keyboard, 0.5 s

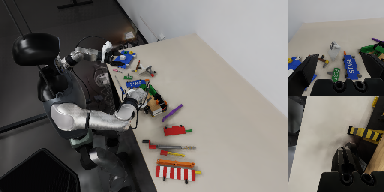R -13 773 550, 0 97 26, 70 -18 69, 0. L -123 626 793, 93 32 20, 21 1 -98, 82. Camera 792, 0 77 64, 100 0 0

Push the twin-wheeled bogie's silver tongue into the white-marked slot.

R> d3 w3
